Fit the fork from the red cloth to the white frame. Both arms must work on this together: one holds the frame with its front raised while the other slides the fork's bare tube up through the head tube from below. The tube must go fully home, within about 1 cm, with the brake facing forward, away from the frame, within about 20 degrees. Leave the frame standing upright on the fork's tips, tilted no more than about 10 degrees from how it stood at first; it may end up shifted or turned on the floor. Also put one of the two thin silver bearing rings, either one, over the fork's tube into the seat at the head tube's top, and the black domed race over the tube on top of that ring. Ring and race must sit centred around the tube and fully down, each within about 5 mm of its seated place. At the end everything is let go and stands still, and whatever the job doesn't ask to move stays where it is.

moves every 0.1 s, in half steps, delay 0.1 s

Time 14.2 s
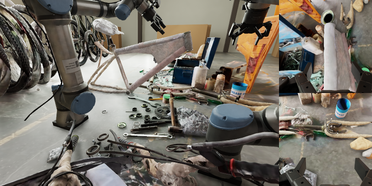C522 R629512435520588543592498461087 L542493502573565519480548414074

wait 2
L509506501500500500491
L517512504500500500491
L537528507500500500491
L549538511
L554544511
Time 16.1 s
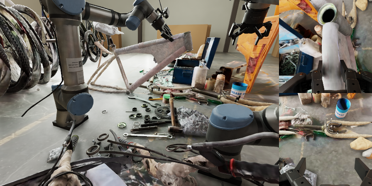C522 R629512435520588543592498461087 L557506506573565520480548414034

hold
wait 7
L500490500
L499482503499500498490
L500468504499498496490
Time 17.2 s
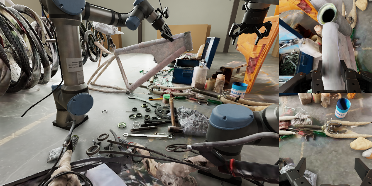C522 R629512435520588543592498461087 L556505506573566519480547414034

L502456506499498492490
R488508509501496497500 L508452516499498492490
R478514519502492495500 L515454528500496494490
R446532543504482488500 L516456537500496494490
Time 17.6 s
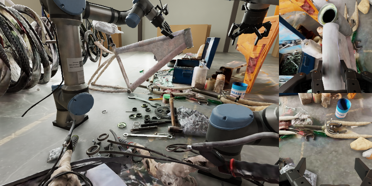C522 R628512436520587544593497462087 L557500508574564520483547413034

R426544559505474485500 L515460537500494494490
R406558573505468481500 L508458538500494494490
R407558575505466481500 L506456538500494494490
R404560578505466481500 L499446548499494492490
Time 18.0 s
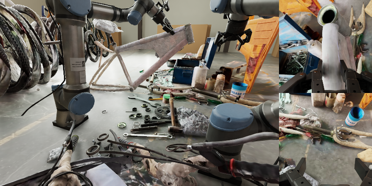C522 R615521447521584550597489477087 L559494515575562522488546412034

R404560578505466481500 L498438555498494490490
R402562579505466481500 L489428560498492490490
R401560577507466478500 L483426560498492490490
R403560576507466478500 L474424560498492490490
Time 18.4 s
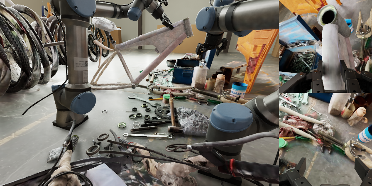C522 R597531461520579558597478498087 L558485525577559525494545411034

R401562577507466478500 L469424559498492488490
R404562578505466481500 L465424554499492487490
R404562578505466481500 L460424552499494487490
R404562578505466479500 L460428546499494487490
